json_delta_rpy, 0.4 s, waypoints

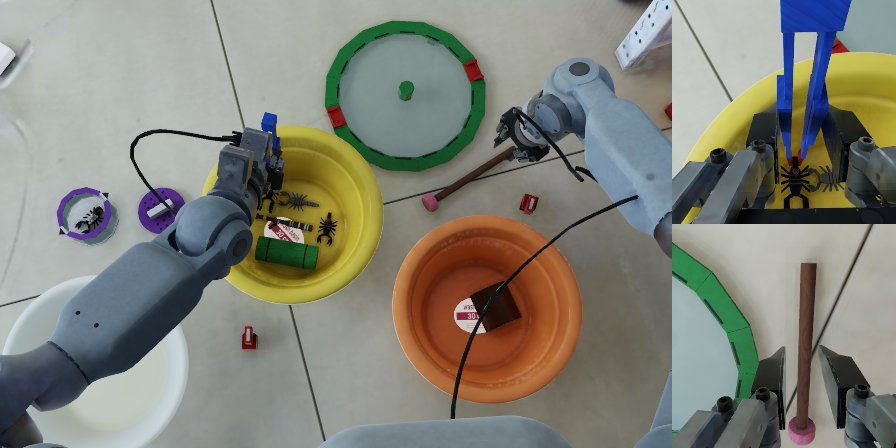R 549 -257 76, 6 16 -98, -83 -54 -14, 23. L 553 131 147, 63 -23 -74, -31 -95 3, 25. Camera 112 53 1433, 23 -1 -97, -6 -100 0

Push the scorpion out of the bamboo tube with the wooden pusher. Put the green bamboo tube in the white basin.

{"right": {"position": {"x": 2.2, "y": -5.2, "z": -7.3}, "rotation": {"roll": -0.1, "pitch": 0.5, "yaw": -3.1}, "grip": 0.24}, "left": {"position": {"x": -0.1, "y": 0.0, "z": -0.1}, "grip": 0.12}}
